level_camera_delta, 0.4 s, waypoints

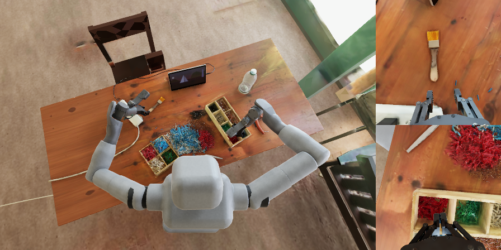R 282 1181 330, -28 93 -23, -63 0 78, 3. L -254 1159 483, 32 86 39, 77 0 -64, 37. Camera 1271, 0 95 31, 100 0 0

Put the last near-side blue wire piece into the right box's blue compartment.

R547503532499512500497 L500500500500500500500
